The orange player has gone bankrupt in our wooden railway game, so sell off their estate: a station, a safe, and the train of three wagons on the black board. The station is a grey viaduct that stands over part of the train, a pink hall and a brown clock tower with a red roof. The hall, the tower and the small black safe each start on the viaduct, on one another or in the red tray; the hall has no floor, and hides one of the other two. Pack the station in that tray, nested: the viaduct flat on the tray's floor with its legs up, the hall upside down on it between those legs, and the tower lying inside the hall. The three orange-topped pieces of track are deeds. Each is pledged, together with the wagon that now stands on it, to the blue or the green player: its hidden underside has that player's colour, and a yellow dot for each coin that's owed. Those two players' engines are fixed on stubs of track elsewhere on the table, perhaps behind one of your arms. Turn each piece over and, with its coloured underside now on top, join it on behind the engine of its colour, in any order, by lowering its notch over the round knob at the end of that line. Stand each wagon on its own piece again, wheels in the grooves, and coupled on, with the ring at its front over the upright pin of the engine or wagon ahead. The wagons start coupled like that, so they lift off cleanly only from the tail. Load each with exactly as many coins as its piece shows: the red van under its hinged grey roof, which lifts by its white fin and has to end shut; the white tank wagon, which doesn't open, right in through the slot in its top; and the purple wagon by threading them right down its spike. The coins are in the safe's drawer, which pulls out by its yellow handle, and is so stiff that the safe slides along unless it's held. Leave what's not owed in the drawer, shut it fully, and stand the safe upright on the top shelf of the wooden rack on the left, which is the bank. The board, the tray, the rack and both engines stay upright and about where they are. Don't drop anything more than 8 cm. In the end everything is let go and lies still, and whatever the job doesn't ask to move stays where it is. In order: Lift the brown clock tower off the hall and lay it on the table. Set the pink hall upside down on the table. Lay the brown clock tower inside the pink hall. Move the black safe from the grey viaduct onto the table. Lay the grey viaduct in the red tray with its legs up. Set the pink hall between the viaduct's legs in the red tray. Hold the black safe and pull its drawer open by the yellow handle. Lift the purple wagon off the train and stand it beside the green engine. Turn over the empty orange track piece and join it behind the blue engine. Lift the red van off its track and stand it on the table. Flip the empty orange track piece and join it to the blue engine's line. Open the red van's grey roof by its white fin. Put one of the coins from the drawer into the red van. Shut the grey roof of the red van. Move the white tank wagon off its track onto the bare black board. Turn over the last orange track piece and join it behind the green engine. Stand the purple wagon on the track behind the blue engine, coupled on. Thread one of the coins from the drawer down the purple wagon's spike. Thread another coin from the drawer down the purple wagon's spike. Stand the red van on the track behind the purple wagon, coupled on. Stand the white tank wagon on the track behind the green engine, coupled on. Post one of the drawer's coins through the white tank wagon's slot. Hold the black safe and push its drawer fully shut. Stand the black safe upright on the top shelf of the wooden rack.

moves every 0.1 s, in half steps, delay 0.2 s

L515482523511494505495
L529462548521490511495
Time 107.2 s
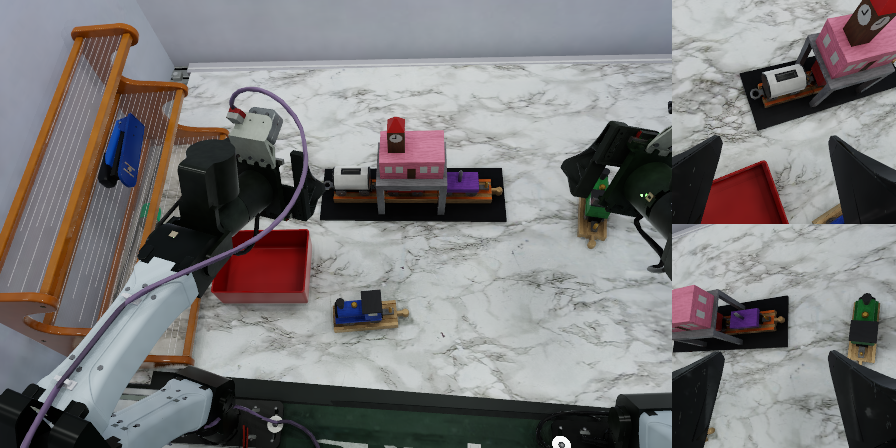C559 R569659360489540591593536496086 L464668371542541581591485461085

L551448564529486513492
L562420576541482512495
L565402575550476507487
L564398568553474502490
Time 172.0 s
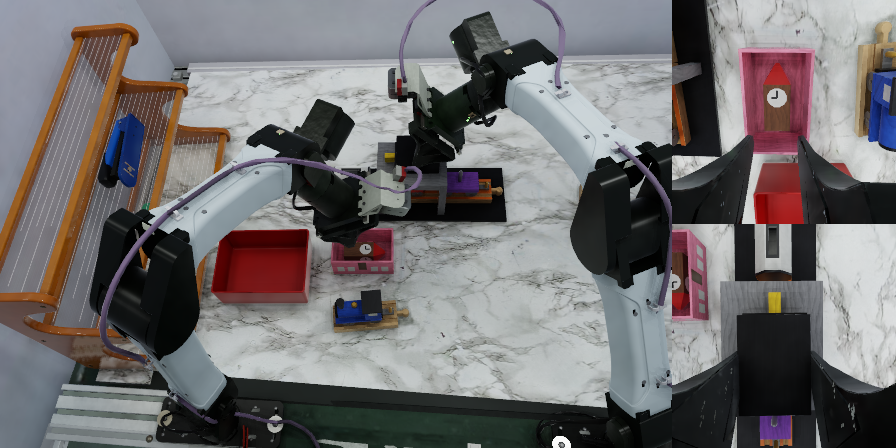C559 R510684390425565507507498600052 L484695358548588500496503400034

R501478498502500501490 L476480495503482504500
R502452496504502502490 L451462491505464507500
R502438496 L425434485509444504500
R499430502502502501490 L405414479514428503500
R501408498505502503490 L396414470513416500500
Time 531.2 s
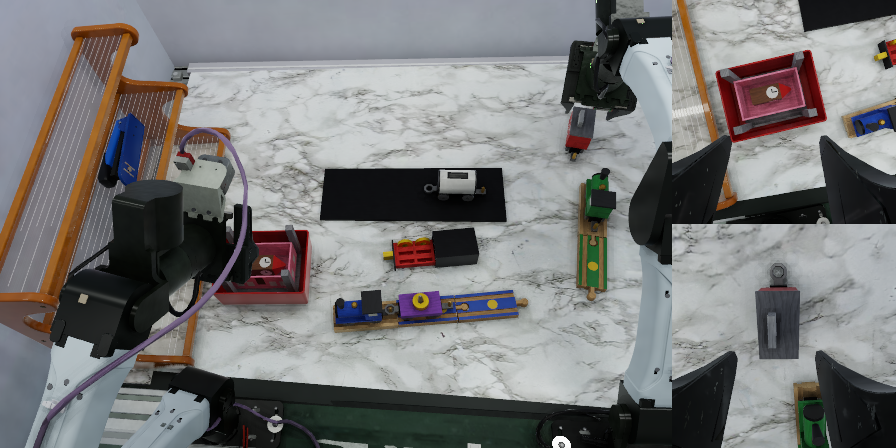C559 R588693414516587547595499470064 L442663341519564574597501474070

hold
R500496500
hold
hold
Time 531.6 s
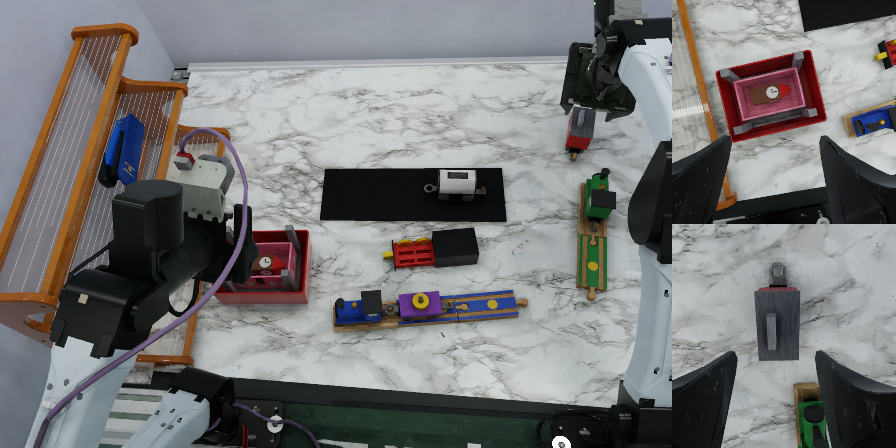C559 R588694414516587546595498470064 L442663341519564574597501474070

hold
hold
hold
hold
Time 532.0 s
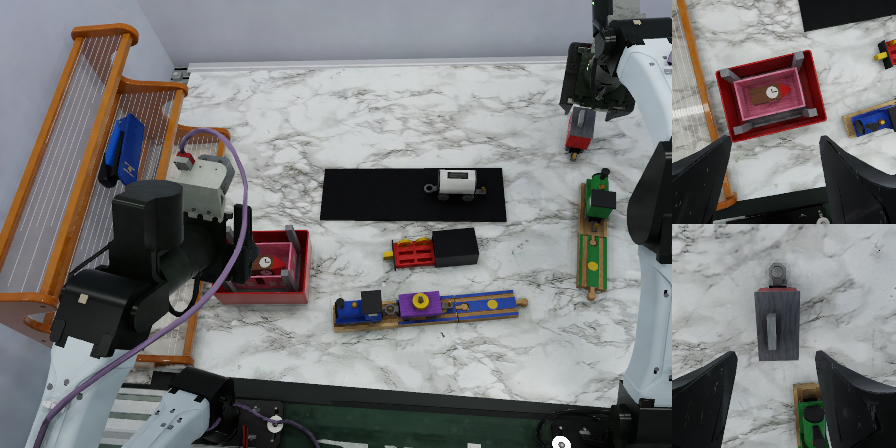C559 R588693414517587546595497470064 L442663341519564574597501474070

hold
hold
hold
hold
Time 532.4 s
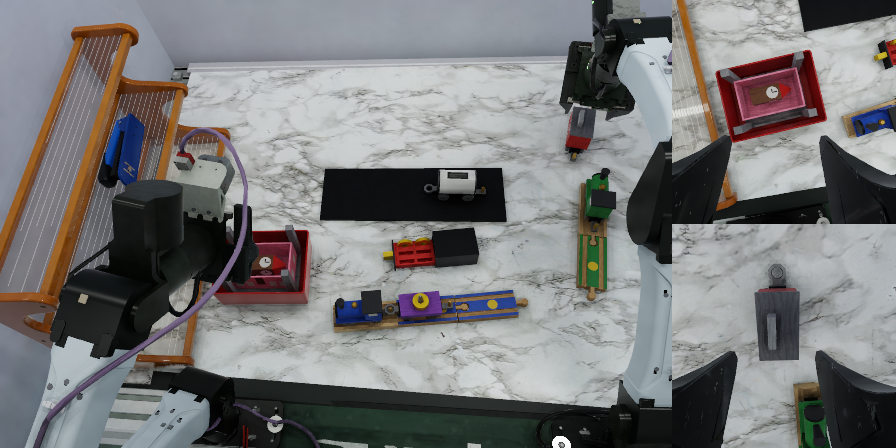C559 R588693414517587546595497469064 L442663341519564574597501474070

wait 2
R506522505
R509542509499498497500
R511546510
R511556510
R512556508
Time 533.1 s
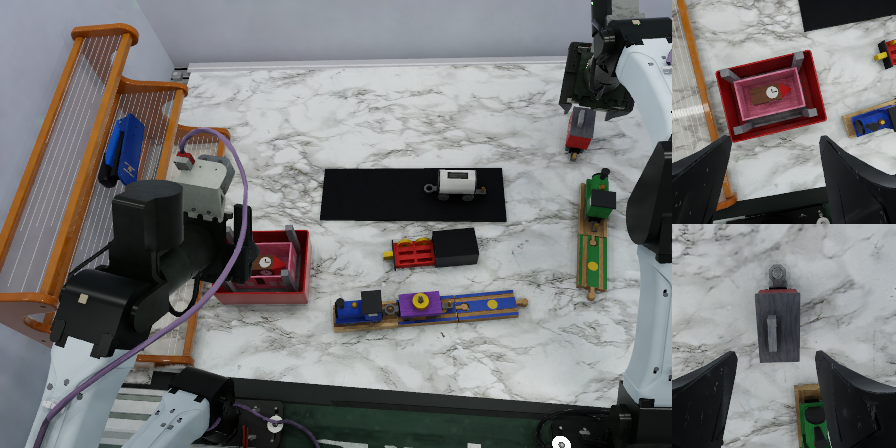C559 R588695414518587546595497469064 L442663341519564574597501474070

R512550511
R513540509
R513534509
R514532507
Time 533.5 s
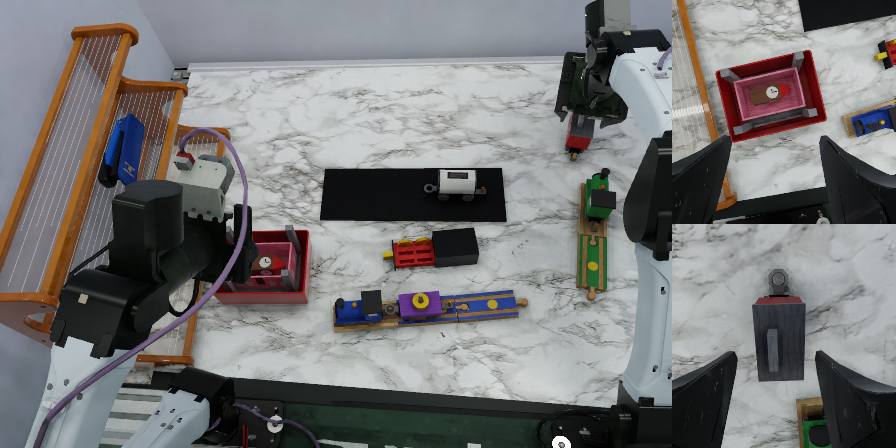C559 R588701416518587546595497469064 L442663341519564574597501474070

R515534505
R513536505
R514536503
R514534503
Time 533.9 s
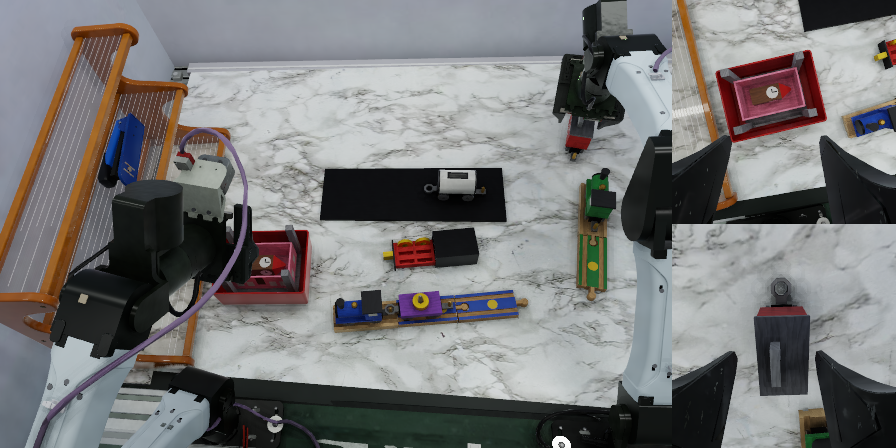C559 R588704417518587546595497469064 L442663341519564574597501474070

R515528501
R514522498
R514518498
R515516496
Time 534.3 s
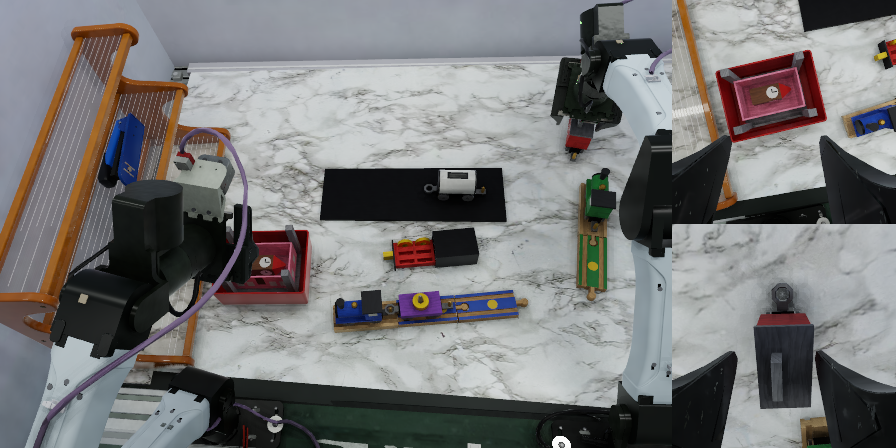C559 R588706418518587546595497469064 L442663341519564574597501474070

R515516496
R515516496
R513516496
R513516496
R513516496
R513516496
R513516496
R513516496
R513516496
R512514495
R508508497
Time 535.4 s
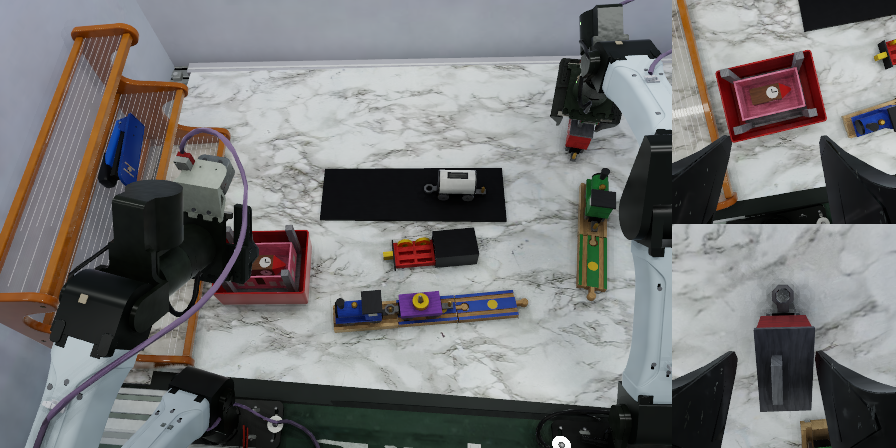C559 R588707418518587546595497470064 L442663341519564574597501474070

R506504501
R506502501
R506502501
R506502501
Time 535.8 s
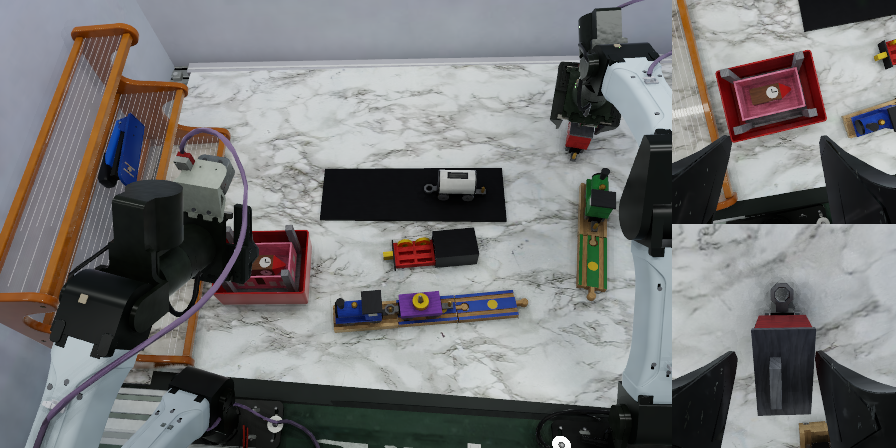C559 R588708418518587546595496470064 L442663341519564574597501474070

R506502501
R504502500
R506502501
R504502500
R504502500
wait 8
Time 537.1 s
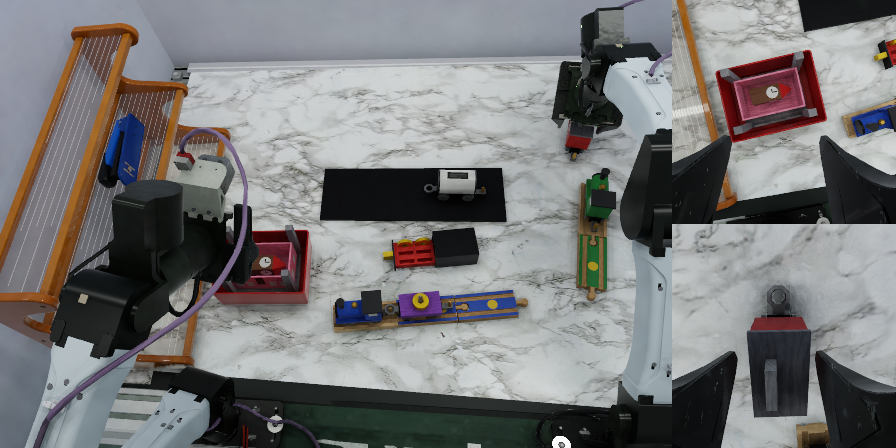C559 R589707418518587546595496470064 L442663341519564574597501474070

hold
R497502496500500500460
R499502497502500501460
R499500497502500501460
R498498499502500501463
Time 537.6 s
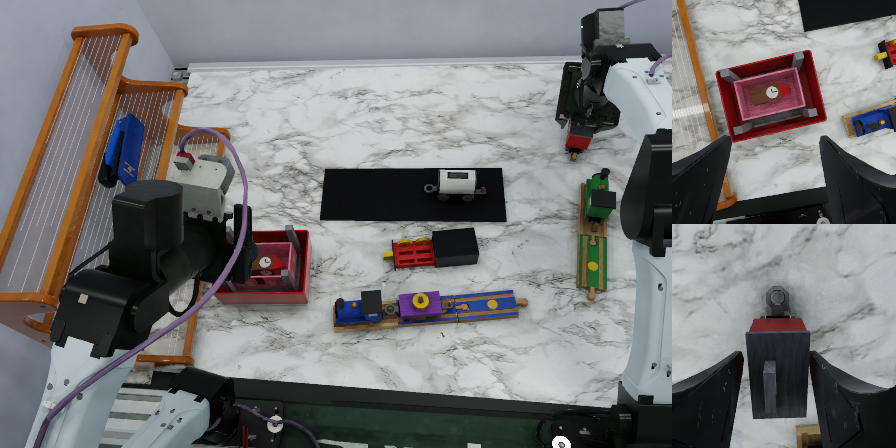C559 R589708418518587546595496470038 L442663341519564574597501474070

R498498499502500501463
R498498499500500500463
R496470500503502504490
R493444501505502507490
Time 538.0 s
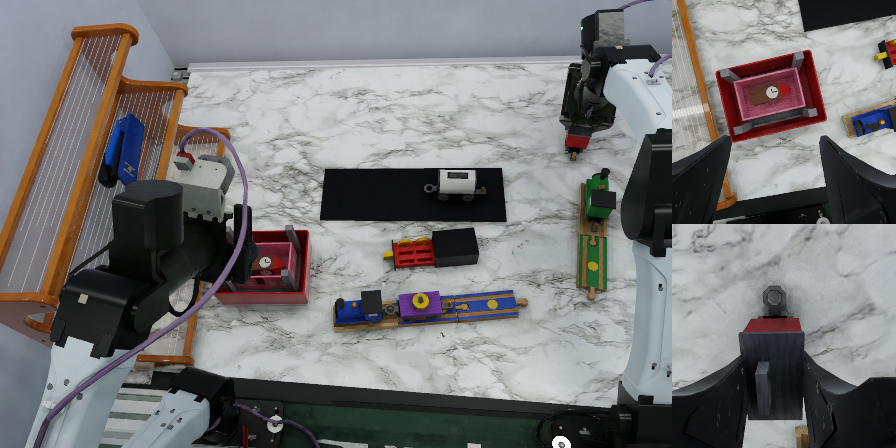C559 R589708418518587546595496470038 L442663341519564574597501474070

R495430497502502505490
R495416497499502506490
R459398479498480504490
R421398453495458502490
R379418412487432500490
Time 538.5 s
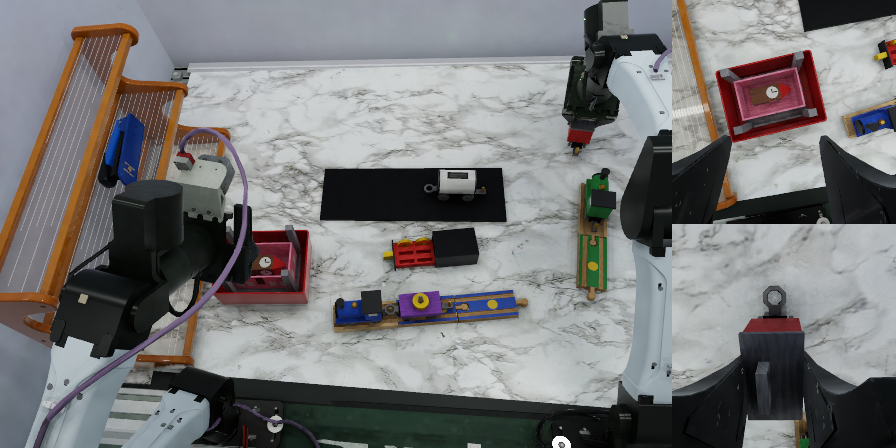C559 R589700418517587547596497471038 L442663341519564574597501474070

R344410388487412500490
R329396378494400504490
R336392377500394504490
R356406367504394506490
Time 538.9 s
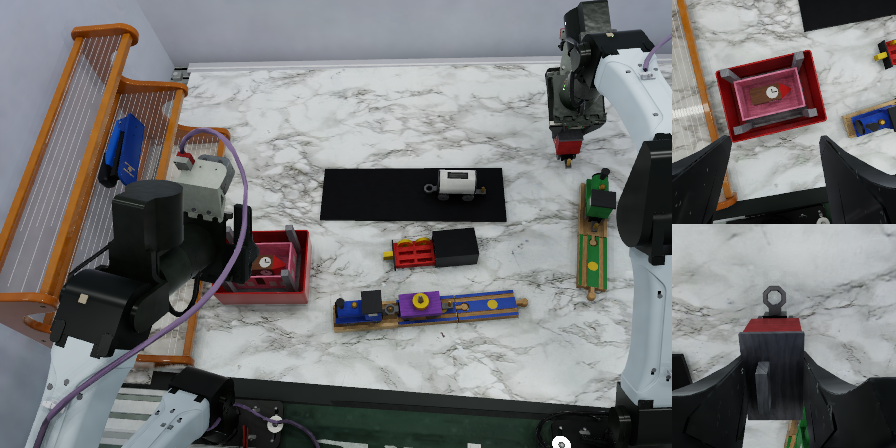C559 R572698404504592538600494505038 L442663341519564574597501474070

R372424357502394505490
R383438345503392508490
R385444341504390511490
R394450332506388514490
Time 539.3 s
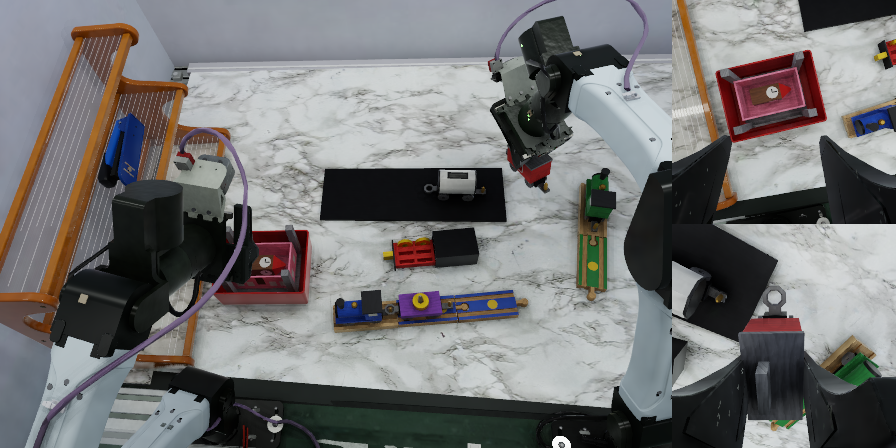C559 R552690383485594532585496552038 L442663341519564574597501474070

R401454327507388517490
R415464318507388521490
R424472314506388523490
R437486327507396526490
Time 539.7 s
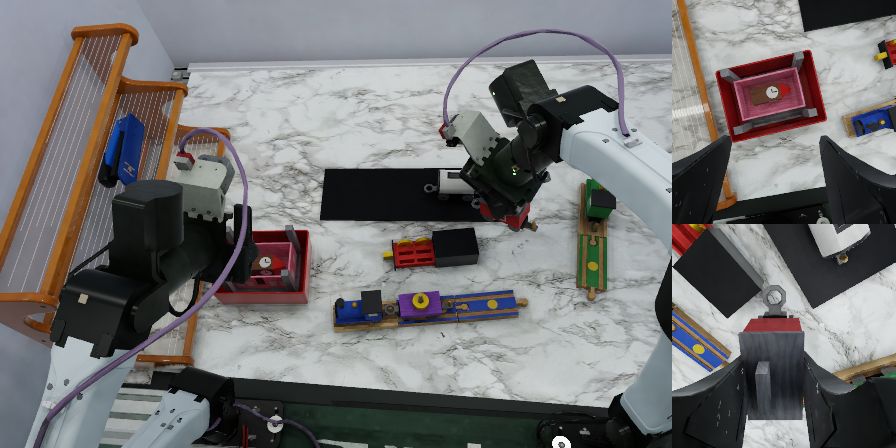C559 R539688357468593518547499588038 L442663341519564574597501474070

R443496342509404527490
R461520395504434522490
R472540445502460519490
R477526484501480516490
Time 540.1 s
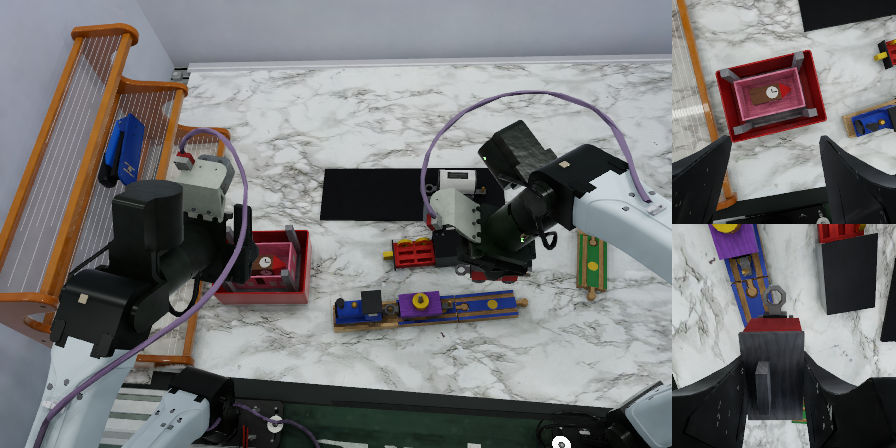C559 R533691333457590502503500600038 L442663341519564574597501474070

R477508497502490514490
R477486502504494513490
R482480500504496513490
R487482495501496512490
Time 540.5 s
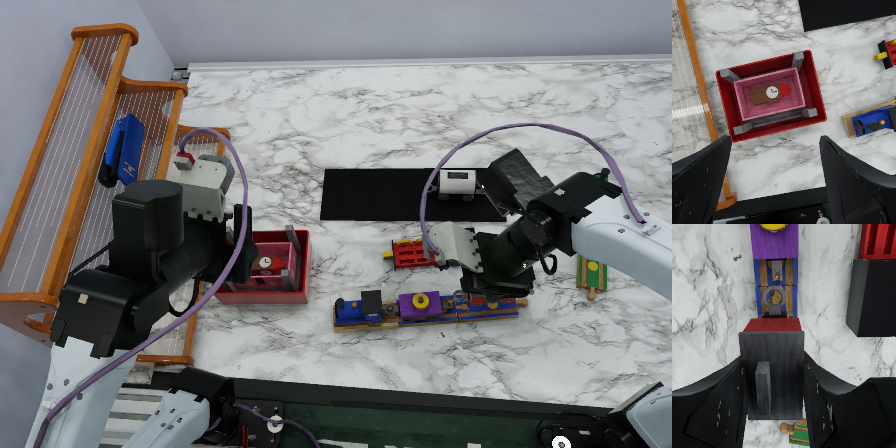C559 R532696332455589500496498600038 L442663341519564574597501474070

R488482492500496509490
R488482487497496510490
R488482487497496510490
R490482488497498510490
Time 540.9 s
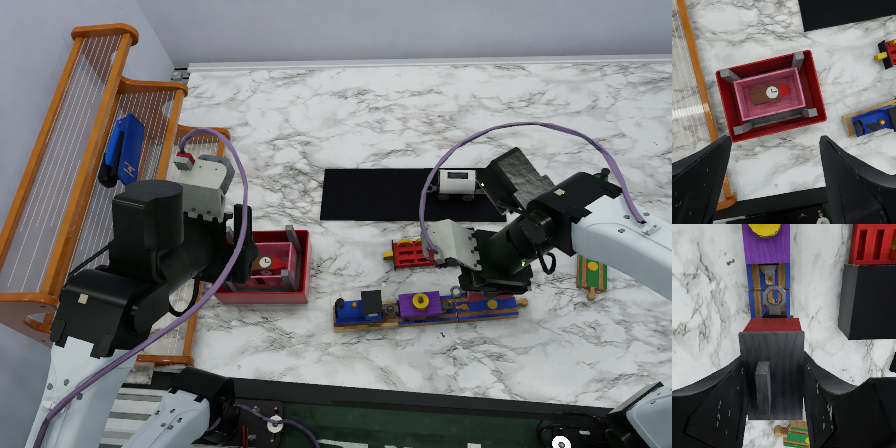C559 R532695333454589501496496600038 L442663341519564574597501474070

R490482488497498510490
R488482487497498510490
R488482487497498510490
R488482487497498510490
R490482488497498510490
R490482488497498510490
R490484488498498508490
R490484488498498508490
R490484488498498508490
R490494488496498509490
R488504487495498511490
R488512485492496512490
R488510485492496512490
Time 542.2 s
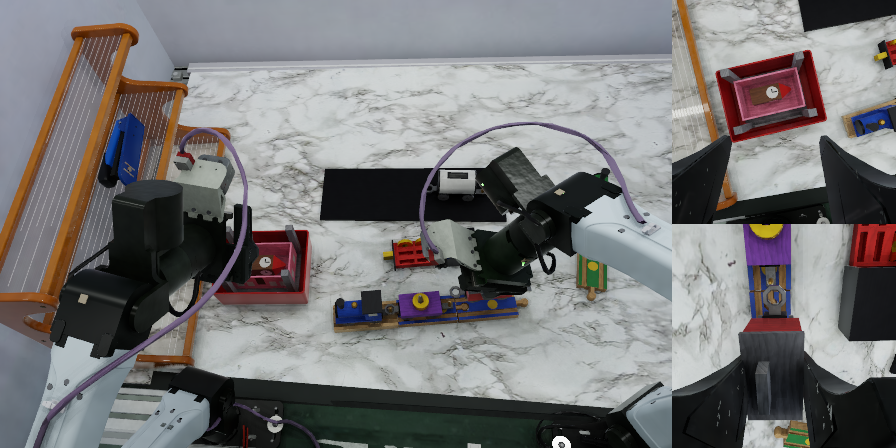C559 R532696332454589501495497600038 L442663341519564574597501474070

R486506488495496511490
R486508493497498510490
R487512491498498508490
R488514492498498508490
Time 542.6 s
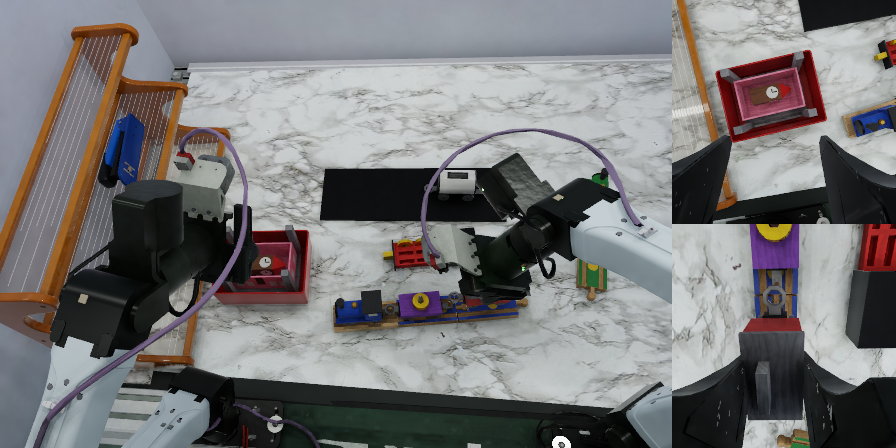C559 R531698331452588499495498600038 L442663341519564574597501474070

R487506494498498508490
R488500496496498507490
R490494497497498505490
R493496496498500504490
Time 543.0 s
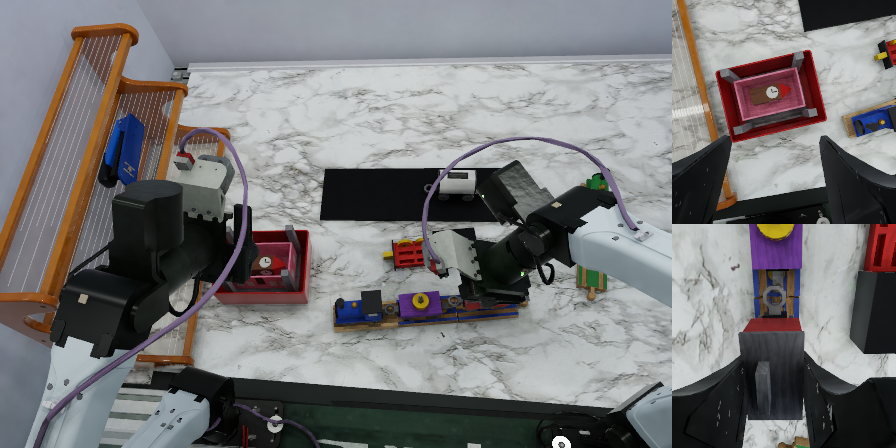C559 R531701331452588500495497600038 L442663341519564574597501474070

R493494496
R493494496
R496496496
R496496496
R496496496
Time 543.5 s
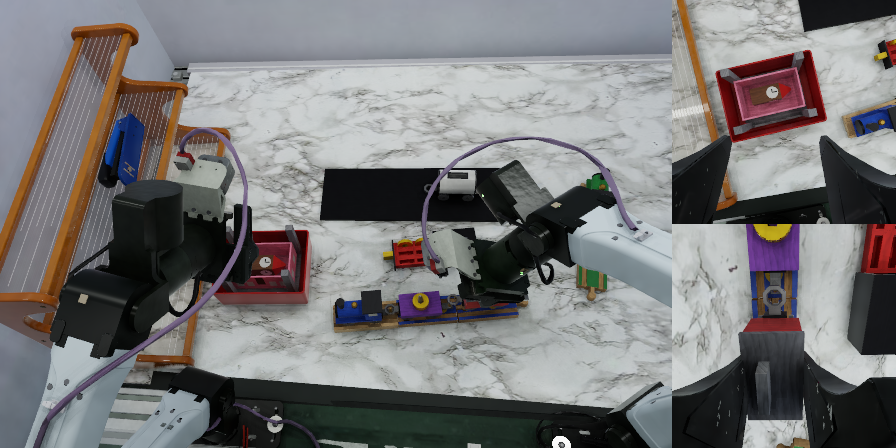C559 R531701332451587500495497600038 L442663341519564574597501474070

R496496494
R496496494
R496496494
R496496494
R496496494
R496496494
R496496494
R496496494
R495498493
R495502493498500499490
R495502493
R496502494
R497502496
